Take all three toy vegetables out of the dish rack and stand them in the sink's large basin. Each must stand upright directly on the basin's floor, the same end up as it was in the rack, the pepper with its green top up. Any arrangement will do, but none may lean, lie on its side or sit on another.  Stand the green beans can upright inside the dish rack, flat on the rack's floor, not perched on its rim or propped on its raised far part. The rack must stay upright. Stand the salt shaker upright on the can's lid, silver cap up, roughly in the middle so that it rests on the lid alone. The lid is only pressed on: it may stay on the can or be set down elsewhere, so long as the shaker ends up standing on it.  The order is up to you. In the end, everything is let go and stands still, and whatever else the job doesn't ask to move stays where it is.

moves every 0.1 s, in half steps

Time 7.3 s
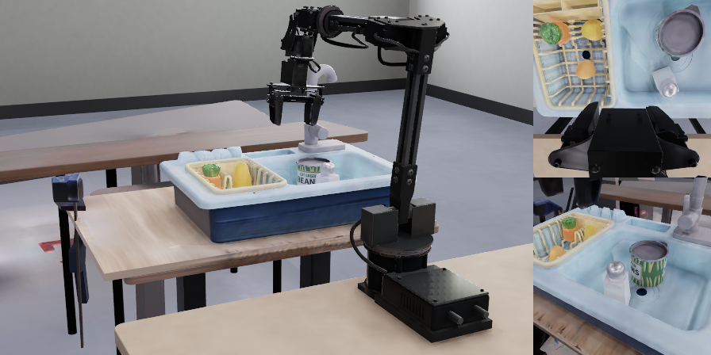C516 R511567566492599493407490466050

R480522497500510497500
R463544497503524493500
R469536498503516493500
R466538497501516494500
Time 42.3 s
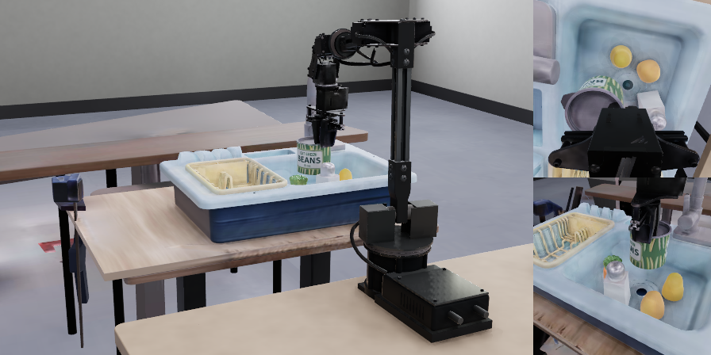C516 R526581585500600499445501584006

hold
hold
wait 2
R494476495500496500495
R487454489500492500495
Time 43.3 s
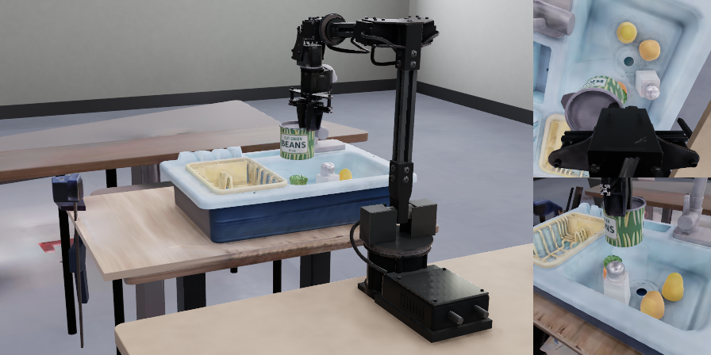C516 R518572579500600500433500574006

R449502453497470500495
R456502460497476500495
R456500460499474498495
R452502454499470498495
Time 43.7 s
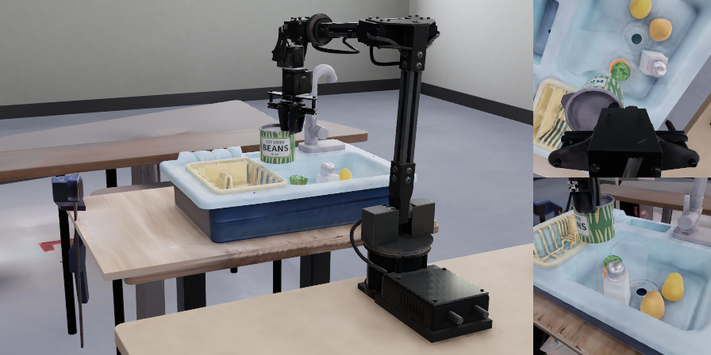C516 R509572571500600500421500561006

R458502459500474500495
R455504461500474500495
R447506457501470502495
R454508464501474502495
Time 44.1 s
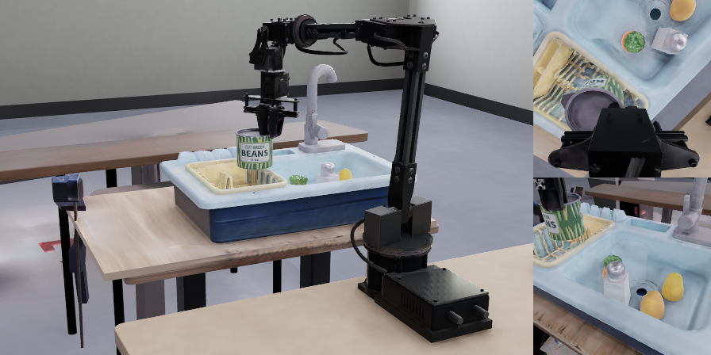C516 R501572563500600499411500546006

R470532475500482500495
R478552484500488500495
R481556484499488498495
R486532491499492498495
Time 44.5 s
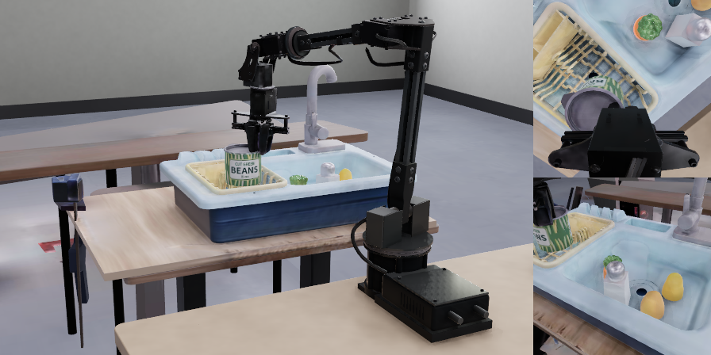C516 R497579560499600500408500538006

R494532495
R497536500
R497536500
R499530498
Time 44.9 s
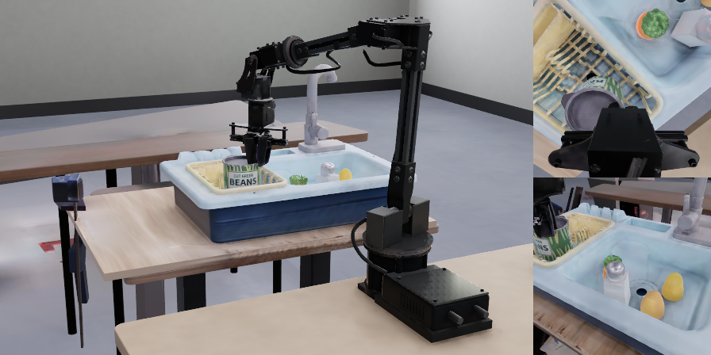C516 R497583560500600499407500538006

R499526498
R497524500
R497518500
R497518500
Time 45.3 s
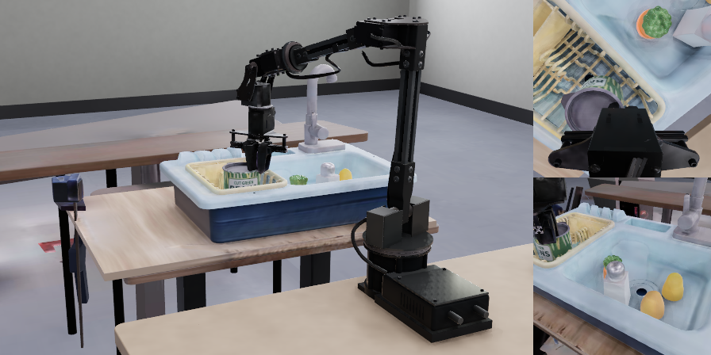C516 R497586560500600499407500538006

R497520500
R499518498
R499514498
R497514500
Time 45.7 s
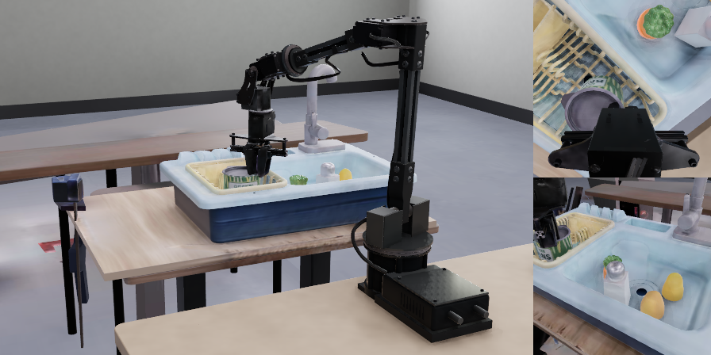C516 R497588560500600499407500538006

R497512500500500500514
R497510500500500500511
R497510500500500500507
R497510500
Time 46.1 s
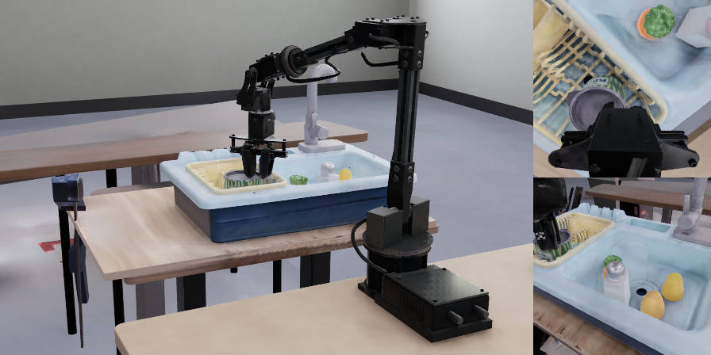C516 R496588560500600500407500538016

R497508500
R500508497
R499504498
hold
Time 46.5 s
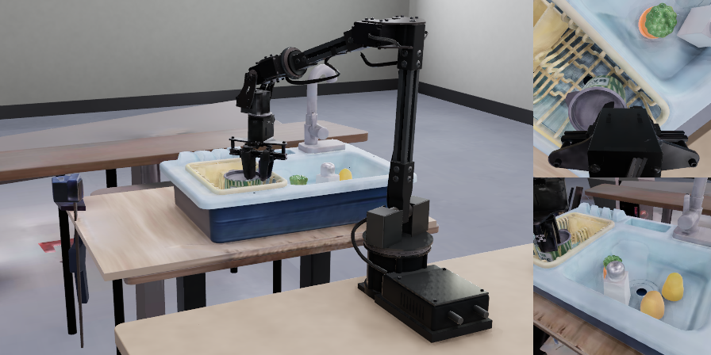C516 R496589560500600499407500537016

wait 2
R510476507
R519454513503502500500
R547462518502500499508
R566474524500498500508
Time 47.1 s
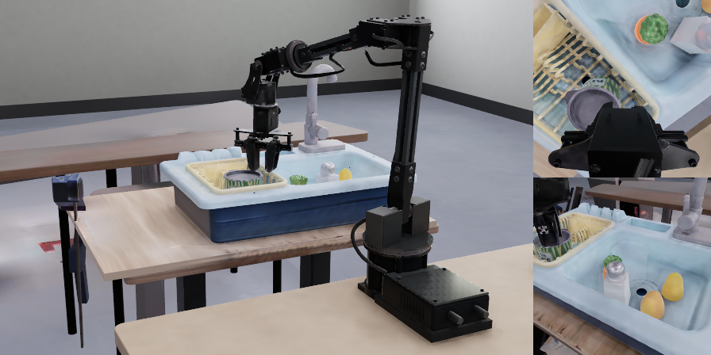C516 R500585561499600500406499534021

R564486520499502498505
R563488519499502498509
R570486521497498500508
R561486520497502502505
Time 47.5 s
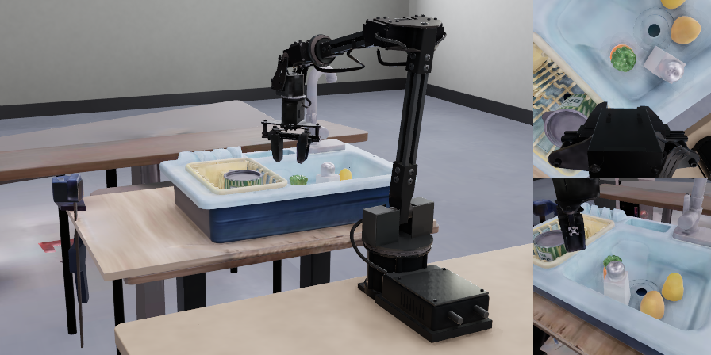C516 R511583566499600500405499531031

R553488519498504501508
R548486515500500500507
R542486514
R538488512
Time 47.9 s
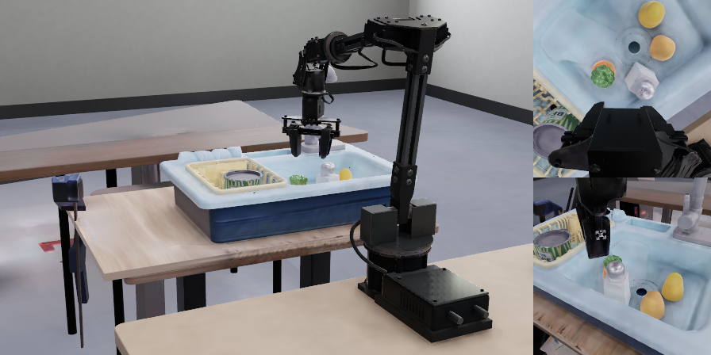C516 R519582569500600500405500530038

R531490509500502500500
R521490505
R516494505
R518496504500500500500
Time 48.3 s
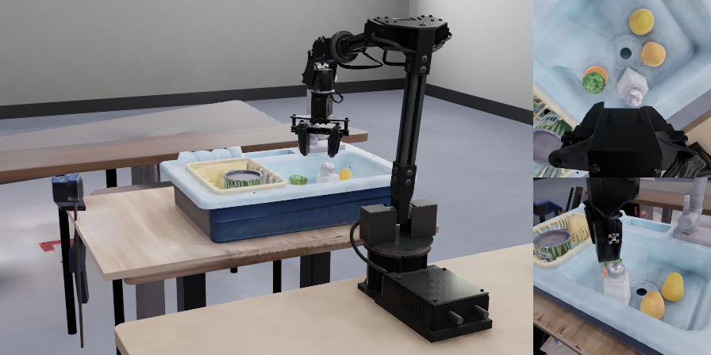C516 R523581571500600500404500530038

R519496506
R519498509
R519498509
R515500507
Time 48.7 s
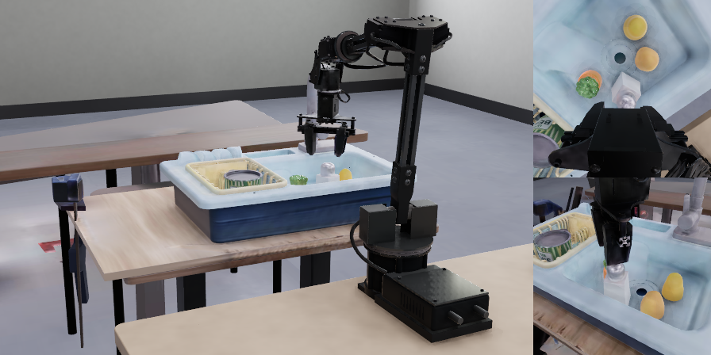C516 R526581572500600500404500529038

R511498505
R505496504
R504496502
R504496502
R504496502
